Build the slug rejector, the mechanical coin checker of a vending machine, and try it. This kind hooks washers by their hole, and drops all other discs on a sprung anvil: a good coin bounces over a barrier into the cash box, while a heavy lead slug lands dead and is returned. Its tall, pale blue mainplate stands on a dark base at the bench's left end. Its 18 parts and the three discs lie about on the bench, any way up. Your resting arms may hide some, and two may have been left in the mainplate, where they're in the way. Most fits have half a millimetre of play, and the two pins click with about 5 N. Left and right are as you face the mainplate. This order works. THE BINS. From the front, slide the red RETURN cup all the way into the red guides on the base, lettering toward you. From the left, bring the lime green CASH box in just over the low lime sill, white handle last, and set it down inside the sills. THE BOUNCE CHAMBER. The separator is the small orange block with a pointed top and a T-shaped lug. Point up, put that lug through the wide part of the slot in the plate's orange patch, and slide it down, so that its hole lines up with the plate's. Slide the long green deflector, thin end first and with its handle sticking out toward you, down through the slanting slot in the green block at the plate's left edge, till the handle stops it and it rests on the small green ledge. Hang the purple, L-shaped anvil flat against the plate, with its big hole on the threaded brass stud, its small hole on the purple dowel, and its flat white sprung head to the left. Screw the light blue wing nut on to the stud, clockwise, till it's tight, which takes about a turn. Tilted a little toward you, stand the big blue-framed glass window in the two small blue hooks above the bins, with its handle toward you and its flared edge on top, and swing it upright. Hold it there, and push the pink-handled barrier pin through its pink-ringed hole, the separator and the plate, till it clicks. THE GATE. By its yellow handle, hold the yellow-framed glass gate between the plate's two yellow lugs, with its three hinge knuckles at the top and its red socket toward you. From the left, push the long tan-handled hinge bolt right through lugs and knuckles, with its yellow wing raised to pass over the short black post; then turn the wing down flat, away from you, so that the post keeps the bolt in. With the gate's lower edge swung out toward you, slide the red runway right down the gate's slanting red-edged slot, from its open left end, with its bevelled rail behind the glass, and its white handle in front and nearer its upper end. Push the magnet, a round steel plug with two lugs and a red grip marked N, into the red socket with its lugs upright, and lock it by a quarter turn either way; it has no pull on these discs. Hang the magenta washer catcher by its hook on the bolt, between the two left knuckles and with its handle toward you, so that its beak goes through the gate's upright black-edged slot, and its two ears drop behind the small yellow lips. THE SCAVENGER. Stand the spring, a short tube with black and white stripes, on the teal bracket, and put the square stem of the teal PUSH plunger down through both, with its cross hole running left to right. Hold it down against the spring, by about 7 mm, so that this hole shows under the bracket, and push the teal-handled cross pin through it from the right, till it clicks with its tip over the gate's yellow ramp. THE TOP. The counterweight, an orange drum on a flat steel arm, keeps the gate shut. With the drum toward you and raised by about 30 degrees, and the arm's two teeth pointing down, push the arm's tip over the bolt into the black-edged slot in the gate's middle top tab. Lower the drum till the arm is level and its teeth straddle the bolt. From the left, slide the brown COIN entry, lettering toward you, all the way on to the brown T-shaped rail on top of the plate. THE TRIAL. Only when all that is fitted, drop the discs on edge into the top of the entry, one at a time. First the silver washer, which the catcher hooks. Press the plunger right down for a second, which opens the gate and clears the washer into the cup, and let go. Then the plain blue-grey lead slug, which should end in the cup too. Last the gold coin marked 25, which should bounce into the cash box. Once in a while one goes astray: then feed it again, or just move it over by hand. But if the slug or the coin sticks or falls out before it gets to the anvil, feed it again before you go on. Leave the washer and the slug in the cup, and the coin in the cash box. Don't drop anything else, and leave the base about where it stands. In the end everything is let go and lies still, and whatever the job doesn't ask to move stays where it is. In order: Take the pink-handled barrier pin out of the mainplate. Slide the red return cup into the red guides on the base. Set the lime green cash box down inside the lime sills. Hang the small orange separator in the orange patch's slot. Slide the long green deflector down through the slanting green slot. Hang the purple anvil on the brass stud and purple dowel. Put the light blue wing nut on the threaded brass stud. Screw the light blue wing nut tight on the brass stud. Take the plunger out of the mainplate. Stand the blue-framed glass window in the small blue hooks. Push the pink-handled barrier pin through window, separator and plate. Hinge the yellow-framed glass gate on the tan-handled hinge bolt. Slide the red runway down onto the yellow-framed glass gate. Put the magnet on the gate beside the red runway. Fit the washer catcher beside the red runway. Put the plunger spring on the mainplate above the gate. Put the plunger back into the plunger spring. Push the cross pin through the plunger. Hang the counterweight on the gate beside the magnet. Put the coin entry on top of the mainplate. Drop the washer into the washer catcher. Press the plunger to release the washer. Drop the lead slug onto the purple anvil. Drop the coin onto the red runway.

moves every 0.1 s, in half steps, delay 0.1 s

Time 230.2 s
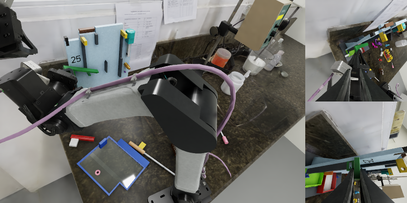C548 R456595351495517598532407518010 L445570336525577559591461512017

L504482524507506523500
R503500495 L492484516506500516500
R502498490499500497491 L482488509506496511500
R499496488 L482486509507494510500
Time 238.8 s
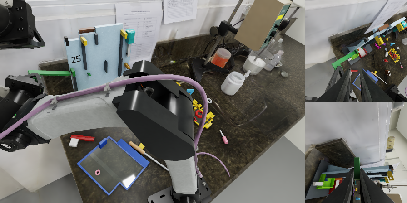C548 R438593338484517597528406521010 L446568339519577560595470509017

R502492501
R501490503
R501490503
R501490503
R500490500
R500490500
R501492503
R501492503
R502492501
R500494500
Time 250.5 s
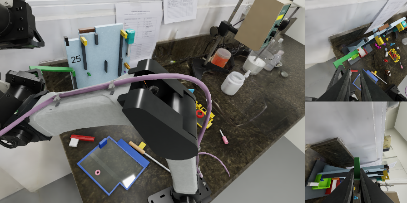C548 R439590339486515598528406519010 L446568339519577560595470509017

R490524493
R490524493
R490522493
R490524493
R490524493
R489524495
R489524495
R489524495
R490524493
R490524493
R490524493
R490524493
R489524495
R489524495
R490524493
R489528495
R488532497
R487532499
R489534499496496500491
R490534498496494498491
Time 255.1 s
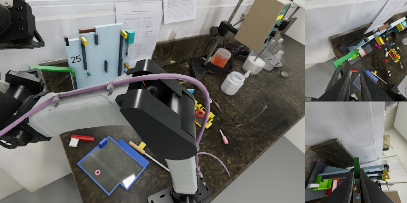C548 R439590339487514598530406518009 L446568339519577560595470509017

R492524494495494496491
R492524494495494496491
R492524494495494496491
R491524491495494496491
R491524491495494496491
R491524491495494496491
R491524491495494496491
R491524491495494497491
R493524492495494497491
R492524494495494497491
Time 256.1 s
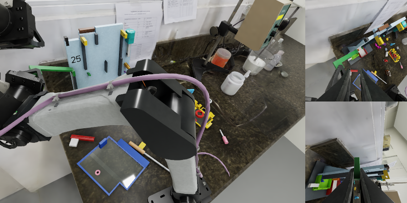C548 R439590339487515598530406518009 L446568339519577560595470509017

R493524492495494496491
R491524491495494496491
R491524491495494496491
R491524491495494496491
R491524491495494496491
R490524493495494497491
R490524493496494498491
R491524491496494498491
R491524491496494498491
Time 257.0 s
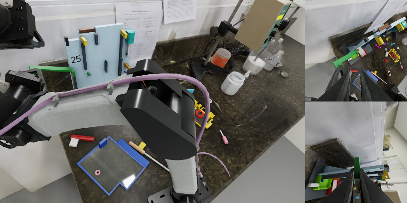C548 R439590339487514598530406518009 L446568339519577560595470509017

R491524491496494498491
R490524493496494498491
R490524493497494496491
R492524494496494498491
R490528493496494498491
R489532495495494496491
R489532495495494496491
R490534498495494496491
R491534496495494496491
R494534495495494496491
R494534493495494496491
R494534493495494496491
R497534492495494496491
R498534490495494496491
R497534492495494496491
R496536494495494496491
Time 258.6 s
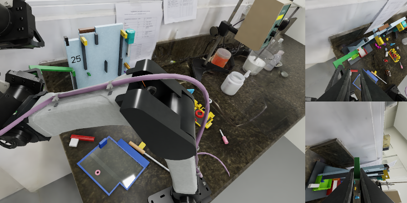C548 R439590339487514598531407518009 L446568339519577560595470509017

R495536496496492494491
R495536497494492493491
R498538499494492493491
R500538500494492493491
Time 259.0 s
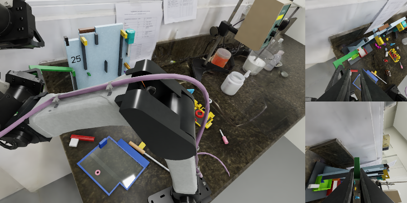C548 R439590339487513598531407517009 L446568339519577560595470509017

R500538500494492493491
R500538500494492493491
R500538500492494494491
R500538500492494494491
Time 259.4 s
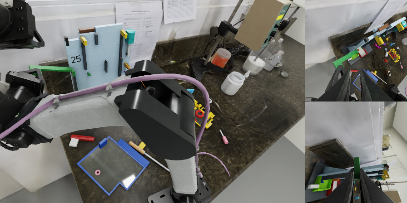C548 R439590339487513598531407517009 L446568339519577560595470509017

R500538500492494494491
R500536500492494494491
R500536500492494494491
R500536500492494494491
R495530496494494495491
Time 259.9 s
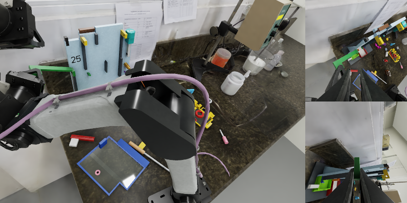C548 R439590339487513598531406517009 L446568339519577560595470509017

R491522491494494495491
R491522491494494495491
R493522492494494495491
R493522492495494496491
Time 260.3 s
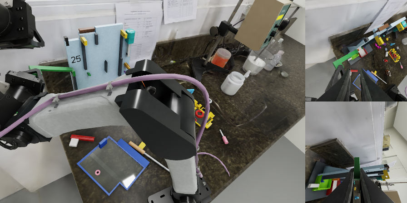C548 R439590339487514598530406518009 L446568339519577560595470509017

R493522492495494497491
R493522492495494497491
R493522492495494497491
R493524492495494497491
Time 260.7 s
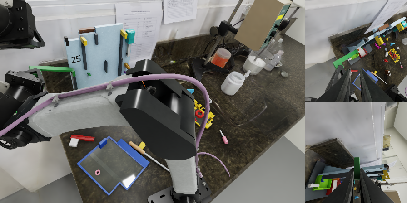C548 R439590339487514598530406518009 L446568339519577560595470509017

R493522492495494497491
R493522492495494497491
R491520491495494497491
R491520491495494496491
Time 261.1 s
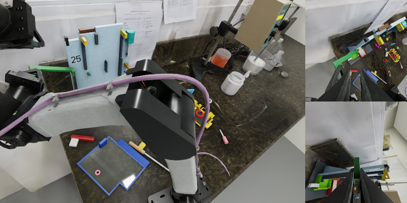C548 R439590339487515598530406518009 L446568339519577560595470509017

R491520491495494496491
R492520494496494498491
R492520494496494498491
R492520494496494498491
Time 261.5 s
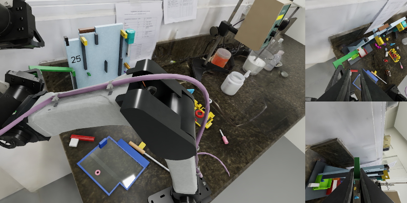C548 R439590339487515598530406518009 L446568339519577560595470509017

R492520494496494498491
R493520492496494498491
R493520492496494498491
R492520494496494498491
R493518492496494498491
R493518492496494498491
R493518492496494498491
R493518492496494498491
R493518492496494498491
R492518494496494498491
R493518492496494498491
R493518492496494498491
R492518494496494498491
R490528493496494498491
R488534492496494498491
R487538494496494498491
R489538495495494496491
R488538497495492496491
R489540495494492495491
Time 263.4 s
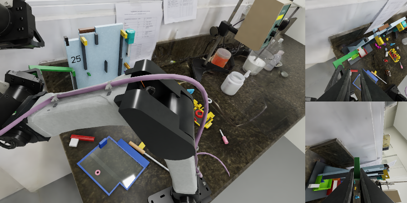C548 R439590339487514598531407517009 L446568339519577560595470509017

R492540494494492495491
R493540492494492495491
R495540491494492495491
R495540491494492495491
R496540489494492495491
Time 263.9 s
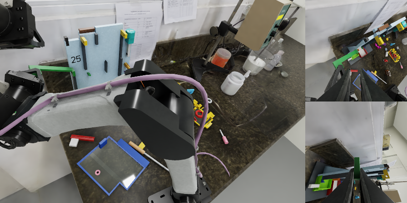C548 R439590339487514598531407517009 L446568339519577560595470509017

R497542492494492493491
R496542494494492493491
R495542496494492493491
R495542497493492492491
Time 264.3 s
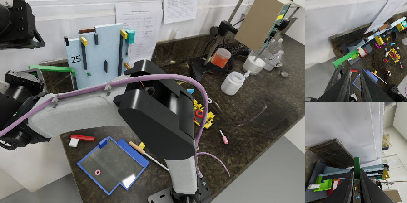C548 R439590339487513598532407517009 L446568339519577560595470509017

R497544496493492492491
R499544497493492492491
R499544497493492492491
R499544497493492492491
R499544497493492492491
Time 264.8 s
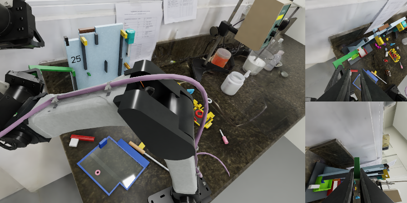C548 R439590339487513598532407516009 L446568339519577560595470509017

R499544497493492492491
R499544497493492492491
R499544497493492490491
R499544497493492490491
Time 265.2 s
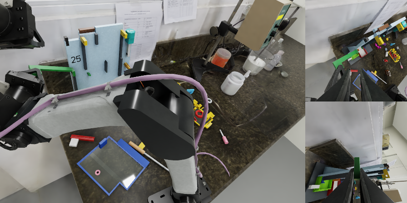C548 R439590339487513598533407516009 L446568339519577560595470509017

R499544497493492490491
R494536493493492492491
R493530488493492492491
R493530488493492492491
